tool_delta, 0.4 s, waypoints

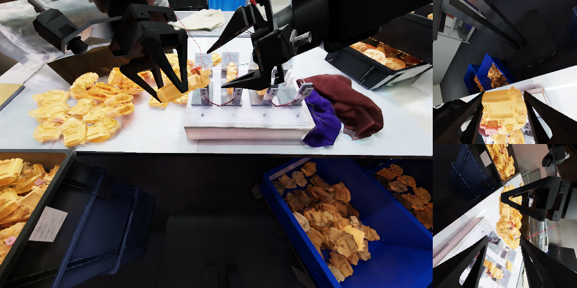R 9 138 232, -84 52 14, -42 -80 42, 54. L -79 158 197, 38 77 -52, -74 59 32, 66. Base. Camera 935, 0 86 50, 100 0 0

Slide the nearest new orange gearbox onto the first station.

R498501498499500500502 L500501498499500499482 B500500500
